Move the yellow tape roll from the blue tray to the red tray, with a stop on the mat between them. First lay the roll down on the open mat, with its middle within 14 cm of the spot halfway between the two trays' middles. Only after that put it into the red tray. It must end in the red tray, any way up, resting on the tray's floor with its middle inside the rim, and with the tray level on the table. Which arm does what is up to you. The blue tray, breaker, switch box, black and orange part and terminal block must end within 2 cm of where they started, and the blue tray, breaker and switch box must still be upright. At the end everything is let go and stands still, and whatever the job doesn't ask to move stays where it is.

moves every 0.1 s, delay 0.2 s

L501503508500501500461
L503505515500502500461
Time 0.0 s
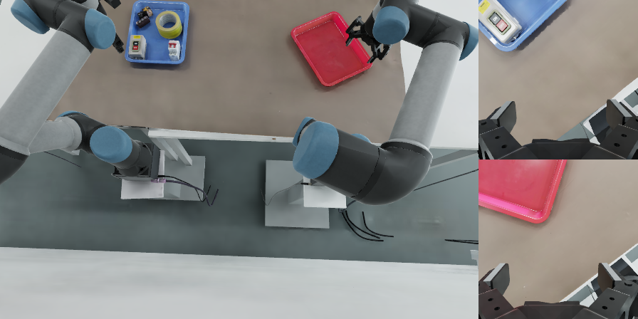C576 R603701392497600497571500430085 L397699397501600499574498433085

L506511531500503500462
L508515542500505500477
L510521556500506500493
L511524562500507501500
L511526566500507501500
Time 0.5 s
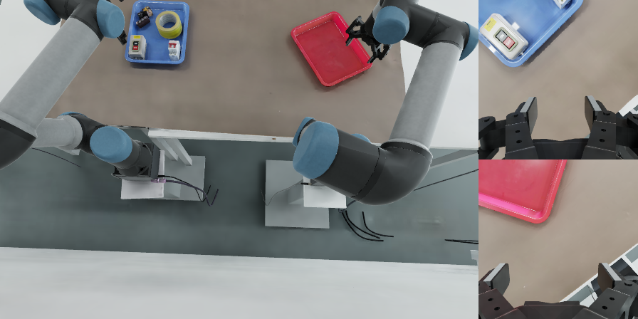C576 R603701392497600497571500430085 L400702409502600499571498430046

L511527567500508501500
L511529566500508500500
L511531566500508500500
L511533565500507500500
L511533564500507501500
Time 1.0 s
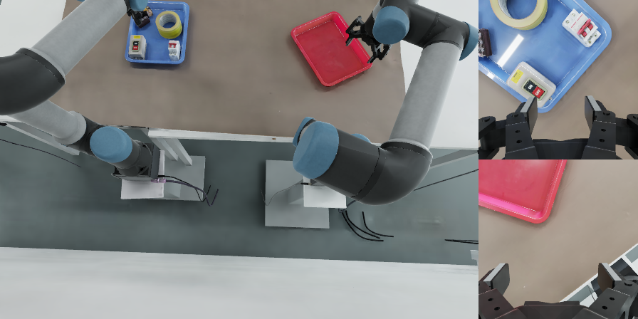C576 R603701392497600497571500430085 L408716442501600500561499421046

L511536562499507501500
L510538562499508501500
L509540557500508500500
L508540553500507500500
L506537541500506500500
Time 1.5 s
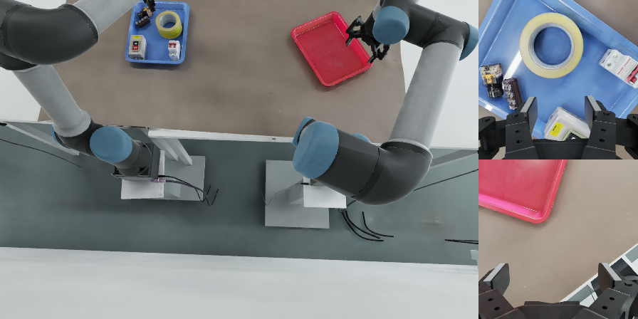C576 R603701392497600497571500430085 L414731470500600500551500414046

L505534534499505501500
L503526522
L502521516
L500511507
L499506503
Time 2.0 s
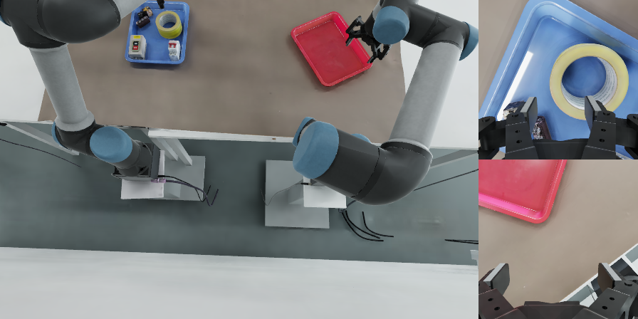C576 R603701392497600497571500430085 L418745484500600500545500411046

L499502500
L499502499
L499502499
L499502499
L499502499
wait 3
L500509500
L500517500
L500528501
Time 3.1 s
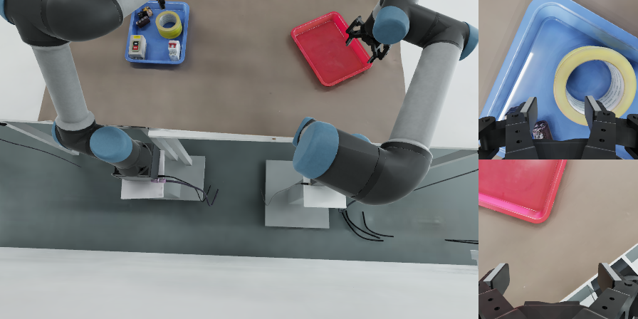C576 R603701392497600497571500430085 L418747485500600499545500411046

L501533501
L501535501
L501532500
L500527500
L500523500
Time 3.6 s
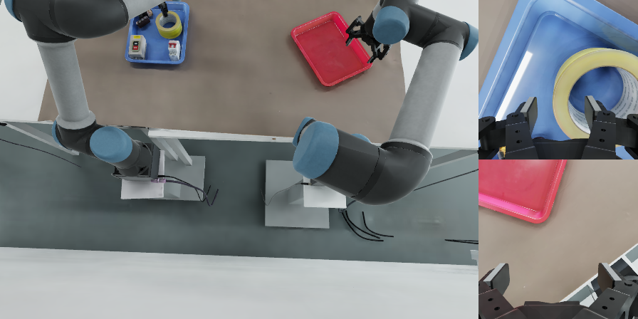C576 R603701392497600497571500430085 L418760485500600499545500411046

L501516500
L501511500
L501505500500500500491
L501502500500500500491
L501499499500500500475
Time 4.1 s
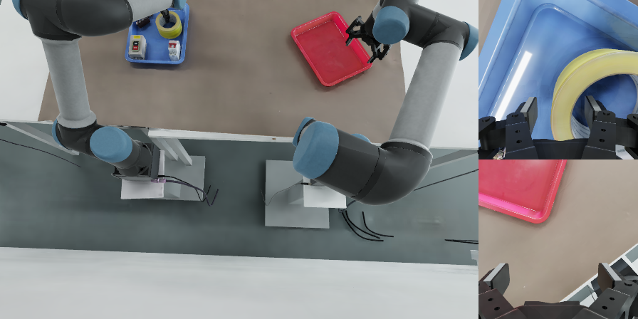C576 R603701392497600497571500430085 L418767486499600499546500411046

L501498499500500500484
L501497500501500500463
L501496501501500499478
L501494501501500499479
L501494500500500500483
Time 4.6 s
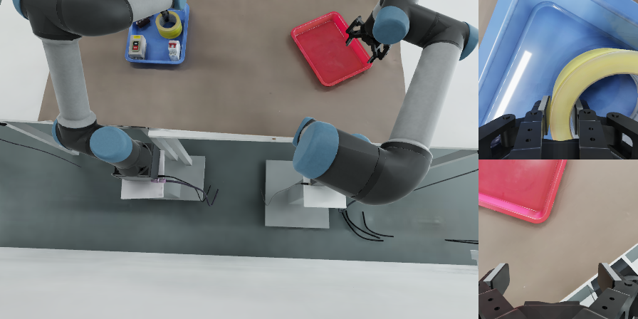C576 R603701392497600497571500430085 L417768485499600499546500411020

L501487501500500500482
L501482501501500500482
L502469502
L502463502
L502462502
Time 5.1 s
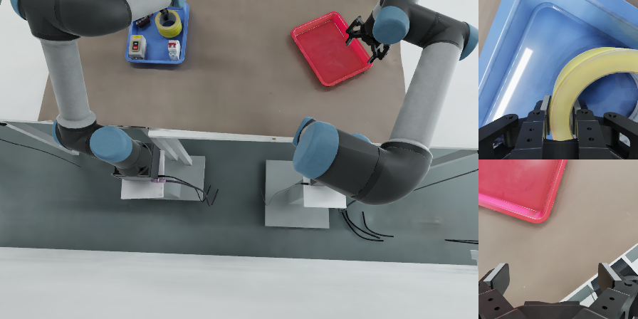C576 R603701392497600497571500430085 L417763485499600499546500411018

L502468502
L502479502
L502488502
L502494501
L502494502
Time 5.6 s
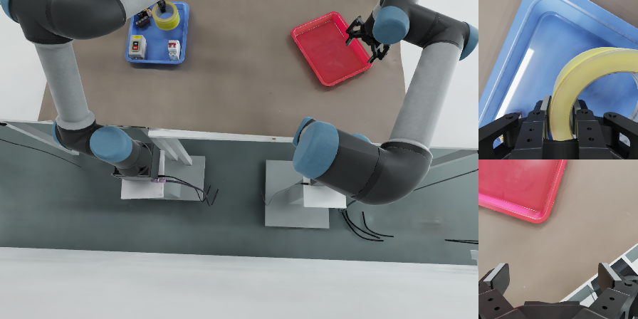C576 R603701392497600497571500430085 L417753485499600499546500411018

L502494501
L502494501
L501496501
L501498501
hold
hold
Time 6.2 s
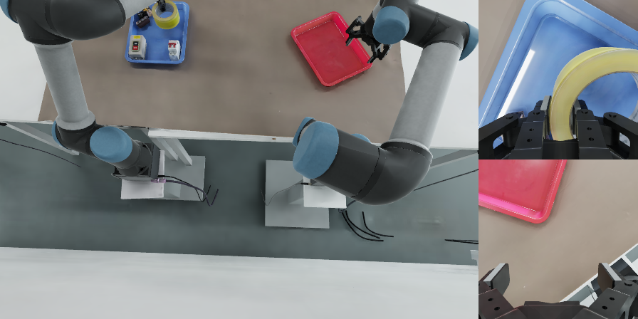C576 R603701392497600497571500430085 L418752485500600500546500411018

hold
L508499498
L515498497
L531496494
L541495493
L557494490
L563495489
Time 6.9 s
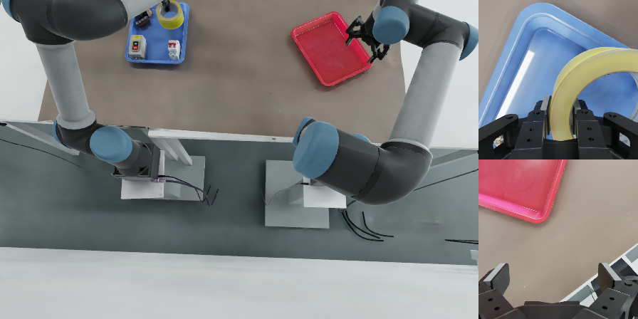C576 R603701392497600497571500430085 L427751483500600500546500411018

L569496488
L569497488
L570499488
L570501488
L570503488
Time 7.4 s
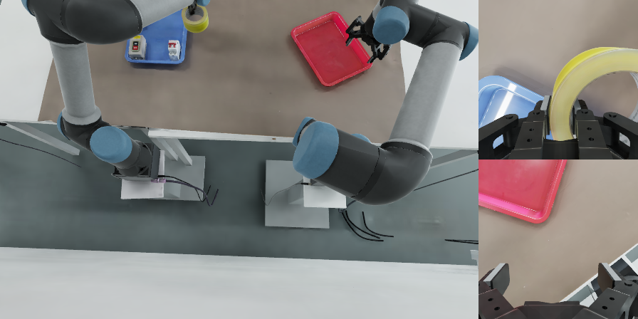C576 R603701392497600497571500430085 L457748477500600500546500411018

L570505488
L567509488
L564513489
L556520490
L549525492
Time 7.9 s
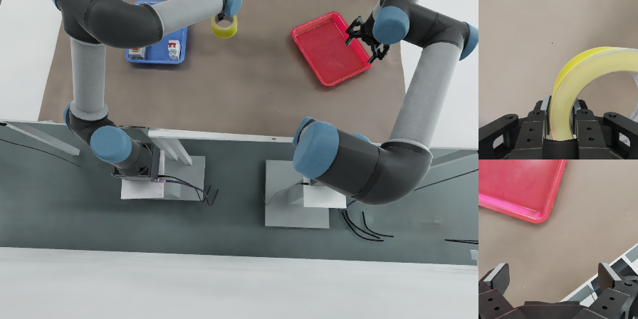C576 R603701392497600497571500430085 L488750470500600501546500411018

L534531494
L524534496
L511533498
L505530499
L500523499
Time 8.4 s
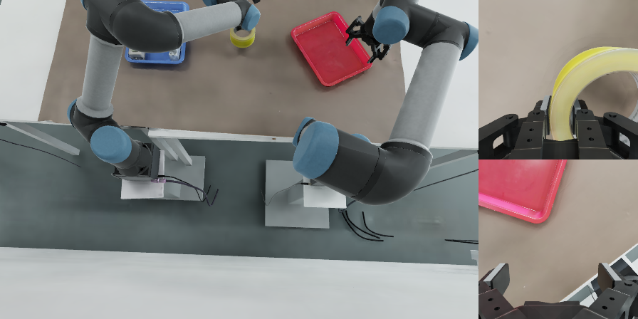C576 R603701392497600497571500430085 L503761467500600500546500411018

L499518499
L499512499
L499508499
L499506499499500500528
L499506499499500500528
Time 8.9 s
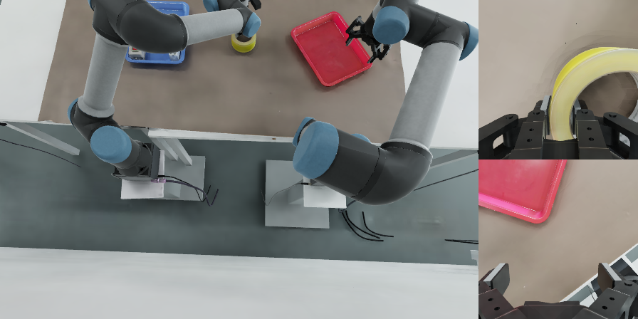C576 R603701392497600497571500430085 L503767467500600501546500411018

L499505500499500501528
L498505500500500501520
L499504500500500501507
L500503499
L500500500
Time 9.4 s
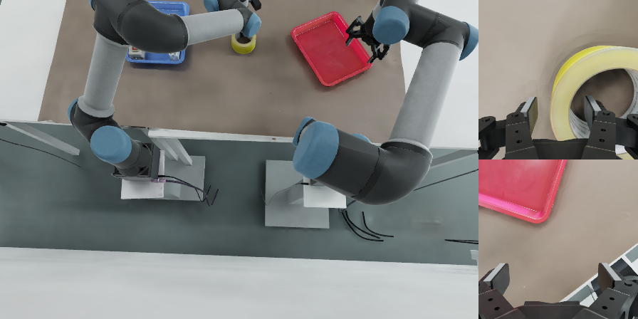C576 R603701392497600497571500430085 L503768467500600500546500411046

hold
hold
R493502504500500500461 L500491500
R486505508500500500461 L500483500
R472510517500500500464 L500464500
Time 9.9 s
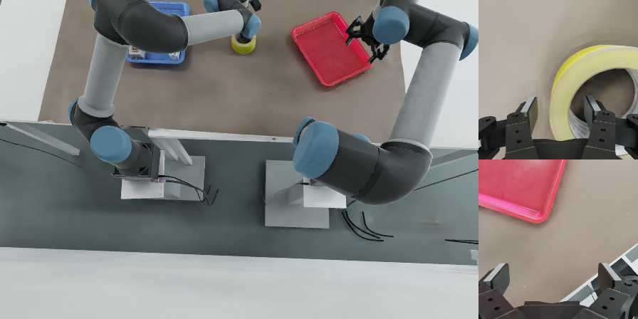C576 R603701392497600497571500430082 L503768467499600500546500411046

R464512522501500500478 L499452499
R451517530501500499493 L487443486
R445518534 L474445473
R440521537 L460455458
R441521536 L455465453
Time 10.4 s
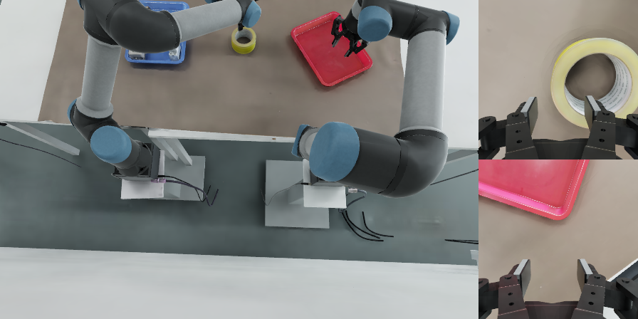C576 R588706401497600498571500430046 L500752464499600499546500411046

R441523536 L451477448
R441523537 L451480448
R441525537502500499500 L450485447
R441526537 L450486447
R442528536 L450488447
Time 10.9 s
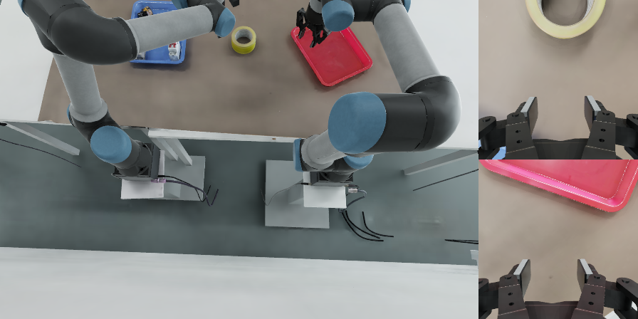C576 R560718420498600498571500430046 L476739440499600500546500411046

R442529536 L450487447
R444532534 L450487447
R444534534 L450488447
R449535532501500499500 L455490453
R452536530 L460491458
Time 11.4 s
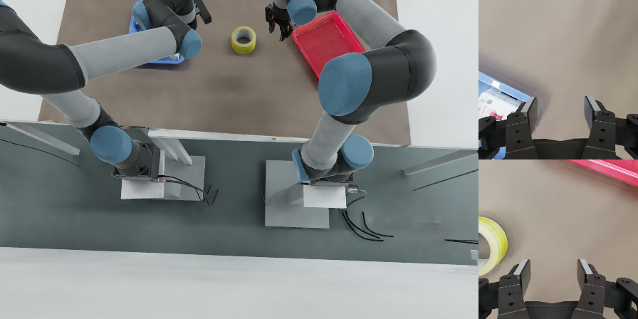C576 R535733436499600499571500430046 L452734417499600500546500411046

R461533524 L471493469
R468529520 L478495476
R478521514 L489497489
R484516511 L495498495
R491508506
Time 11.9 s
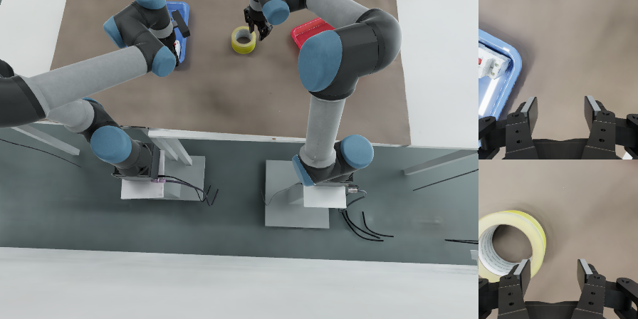C576 R519747446500600499571499430046 L438731404499600500546500411046

R495503504
R498499502
R498499502
hold
hold
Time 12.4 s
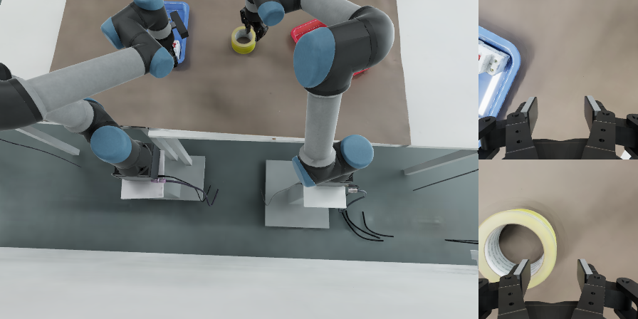C576 R517749448500600499571500430046 L438731404499600500545500411046

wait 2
R499508501
R499516501
R498527501
R498533500
R499535500
R500533499
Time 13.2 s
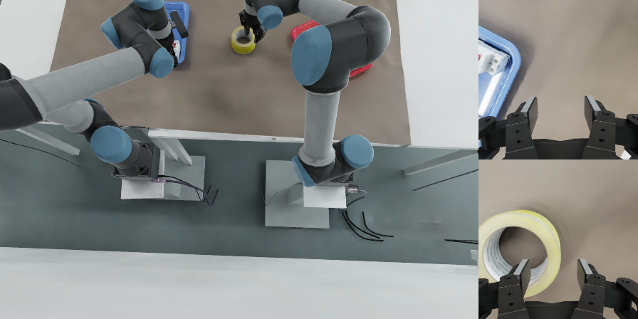C576 R516757449500600500571500430046 L438730404500600500546500411046

R501527498
R501523498
R501516498
R501513498
R501507498500500500491
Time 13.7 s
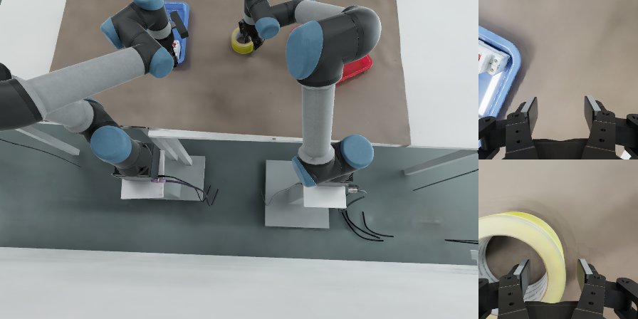C576 R516767449500600500571500430046 L438730404499600500546500411046

R501504498500500500491
R501500498500500499476
R501499498500500499484
R501498498500500500465
R501498498500500500479
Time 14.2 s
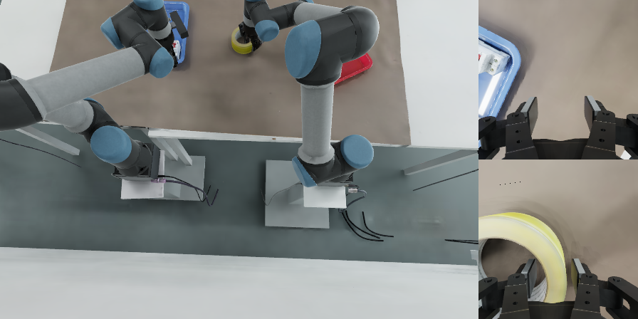C576 R516770449500600500571500430021 L438730404499600500546500411046

R501497499500500500481
R502496499500500500482
R501491500500500500482
R501487500500500500482
R501479500
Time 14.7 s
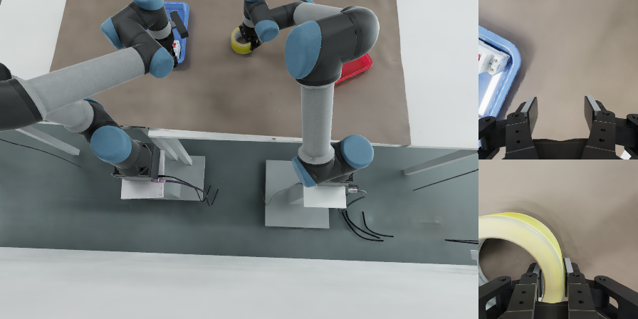C576 R516769449500600500571500430018 L438730404499600500546500411046

R501474500
R501473501
R501476501
R501485501
R501491501
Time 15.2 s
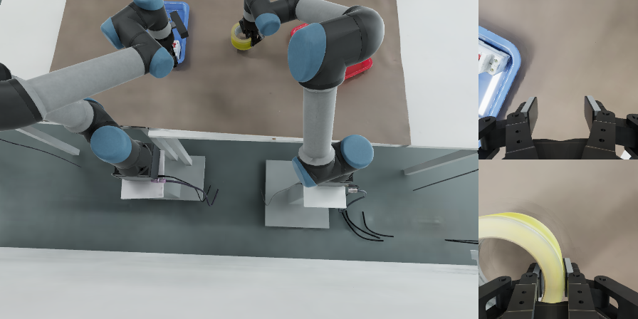C576 R516760449500600500571500430018 L438730404499600500546500411046

R501496501
R501496501
R501497500
hold
hold
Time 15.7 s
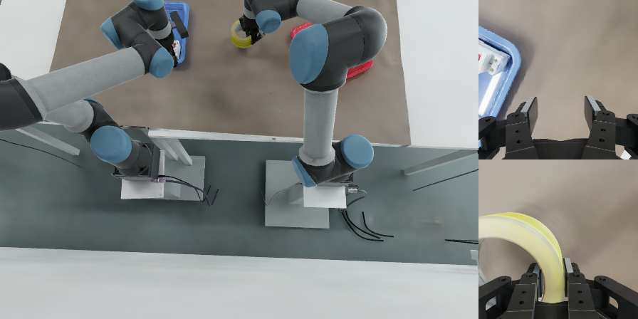C576 R516758449500600500571500430018 L438730404499600500546500411046

hold
hold
R508498499
R515495499
R530490498
R539486498
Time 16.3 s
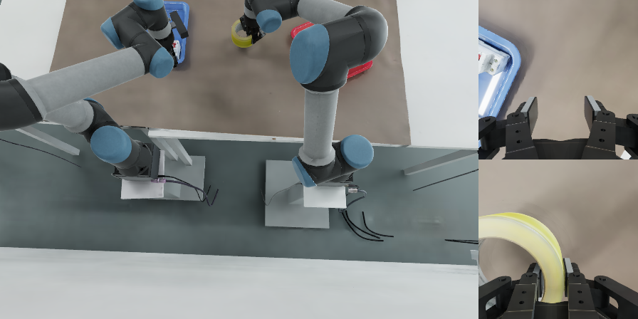C576 R518757449500600500571500430018 L438731404499600500546500411046

R555485496
R562485496
R569489495
R569491496
R570496495
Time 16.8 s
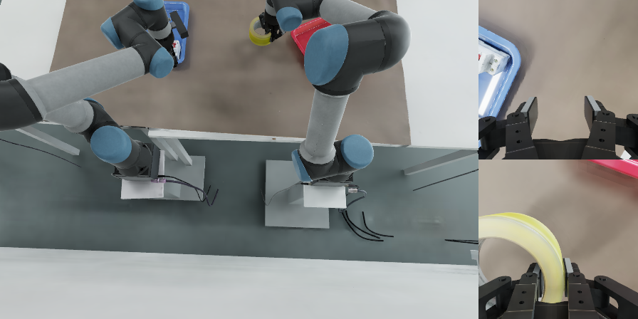C576 R542750446500600500571500430018 L438731404499600500546500411046

R570498495
R570500495
R570500496
R570502496
R570503496
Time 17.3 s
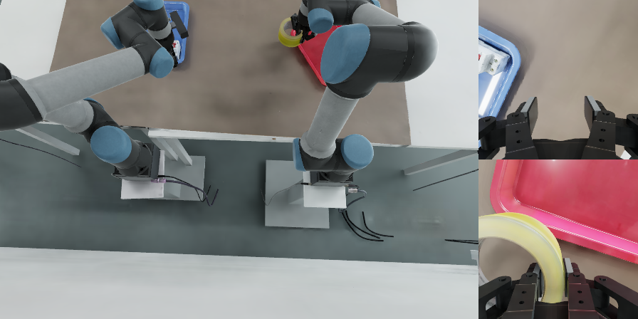C576 R571749443500600500571500430018 L438731404499600500546500411046

R567507496
R565510496
R556517496
R550521496
R535527497
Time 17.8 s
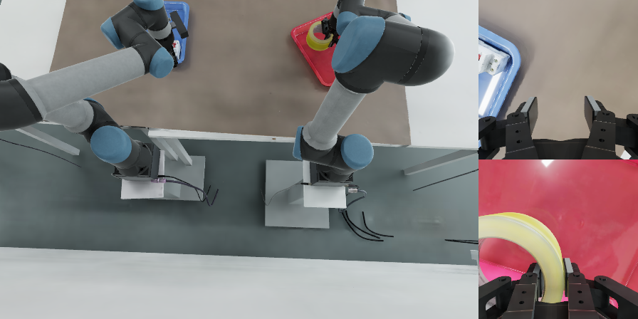C576 R604752440500600500571500430018 L438731404499600500546500411046

R526531498
R512531499
R506528499
R501521499
R500516498
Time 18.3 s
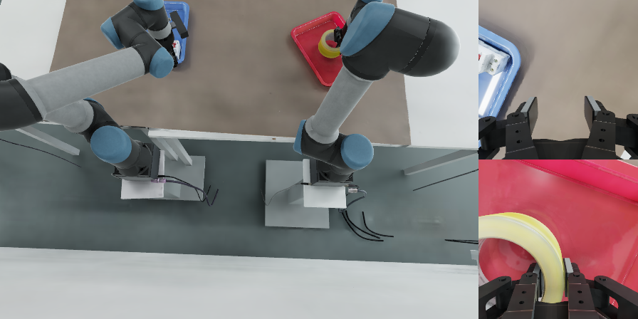C576 R615763439500600501571500430018 L438731404499600500546500411046

R499510499
R499506499
R499504499499500500528
R499503499499500500528
R499503499500500500528
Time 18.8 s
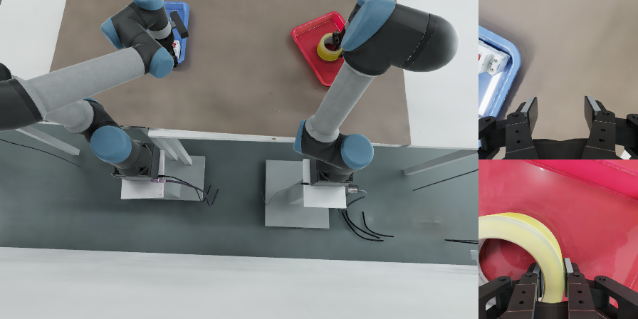C576 R615767439500600500571500430018 L438731404499600500546500411046

R499502500500500500519
R499501500500500500507
hold
hold
hold
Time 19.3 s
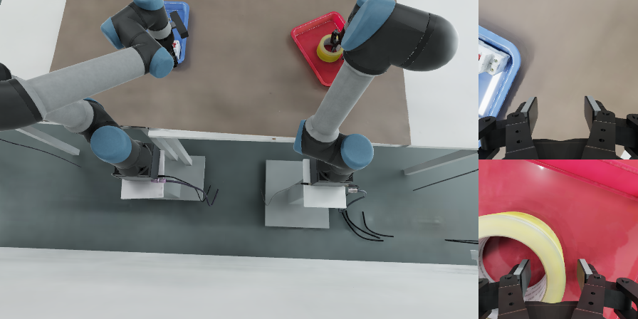C576 R615768439500600500571500430046 L438731404499600500546500411046

R500493500
R500485500
R500468500
R500457500
R501443495
R502437490
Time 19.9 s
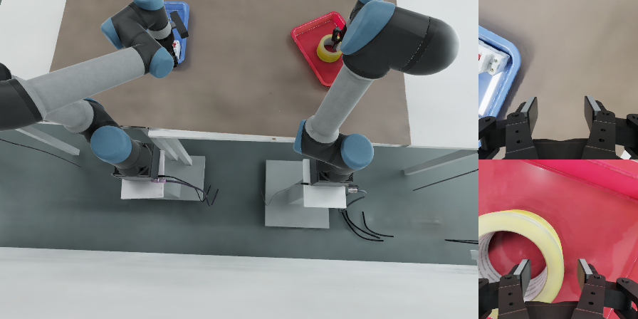C576 R615759439500600500571500430046 L438731404499600500546500411046

R502441483
R503451479
R503466480
R503475483
R502488490
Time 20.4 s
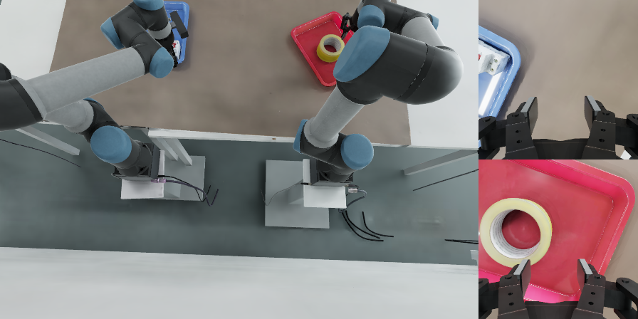C576 R615736431500600500571500430046 L438731404499600500546500411046

R501495495
hold
hold
hold
hold
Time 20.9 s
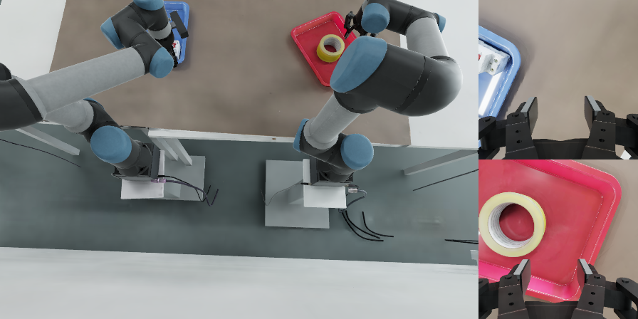C576 R616733429500600500571500430046 L438731404499600500546500411046

hold
hold
hold
hold
hold
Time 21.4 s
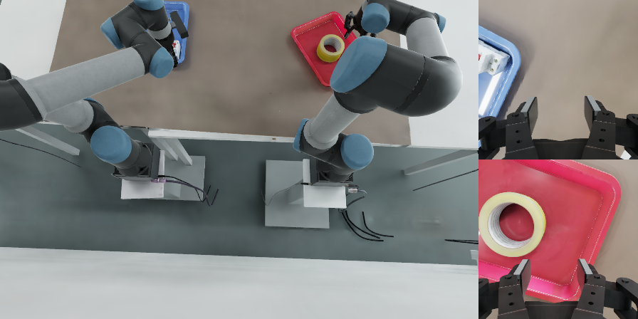C576 R616733429500600500571500430046 L438731404499600500546500411046

hold
hold
hold
hold
hold
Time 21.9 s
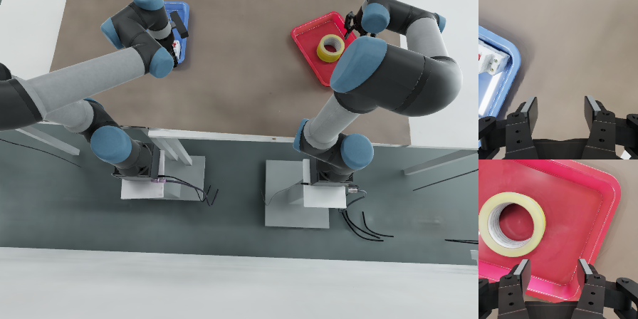C576 R616733429500600500571500430046 L438731404499600500546500411046

done
